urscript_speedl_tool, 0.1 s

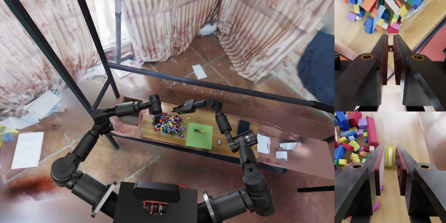R 78 1377 735, -63 74 23, 33 -1 94, 14. L -63 1304 587, -2 100 2, 42 3 -90, 6. Camera 1435, 2 89 46, 100 -2 0

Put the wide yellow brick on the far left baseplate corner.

speedl(in_tool([0.000, -0.025, -0.068, 0.08, 0.02, -0.12]), a=5) # right
rq_move(221) # right
speedl(in_tool([-0.165, -0.210, -0.064, -0.06, -0.19, 0.59]), a=5) # left
rq_move(247) # left
